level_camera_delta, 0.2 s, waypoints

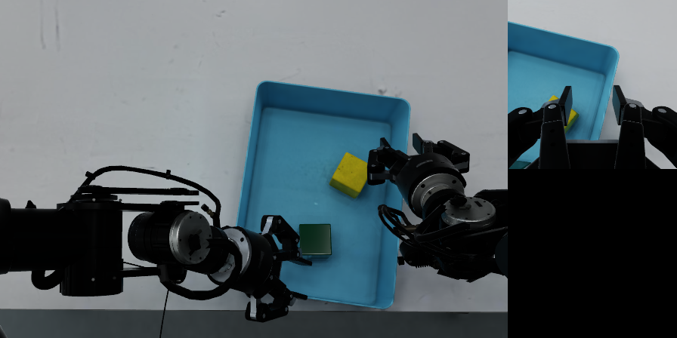R 212 919 274, -9 77 63, 99 0 13, 45. L 64 921 80, 60 79 -11, 18 0 98, 44. Camera 1056, 0 97 25, 100 0 0

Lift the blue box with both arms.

R506503499502508502499 L496500492500502500501
